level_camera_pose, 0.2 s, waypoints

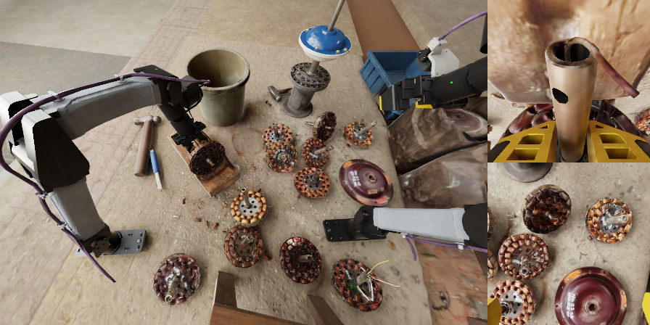R 423 302 332, -2 89 46, 100 -1 7, 93. L -132 488 291, 35 89 -31, 77 -8 63, 17. Camera 617, 2 89 46, 100 -3 0
R606575333498589546600499507093 L467622323535589469577492563017

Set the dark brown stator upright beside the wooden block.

L472613321537591480580480557000
